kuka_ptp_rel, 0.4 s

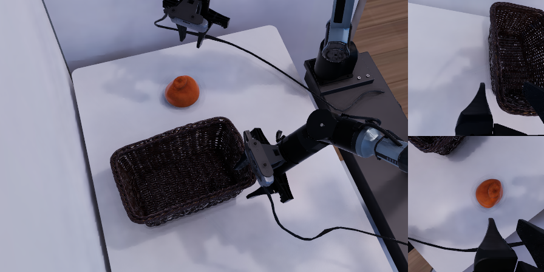R joints -28 98 -74 20 67 -88, 335 -403 162, 20 22 -95, 79 -61 2, 37. L joints -63 111 -75 51 48 -102, 319 -21 138, 65 -3 -76, 11 -98 14, 61. Camera 526 393 1112, -13 -48 -87, -96 27 0

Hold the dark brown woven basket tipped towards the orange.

R: PTP_REL {A1 -2.73, A2 1.09, A3 -0.93, A4 0.37, A5 1.42, A6 -4.18}
R: GRIP(36.1)
L: GRIP(60.1)
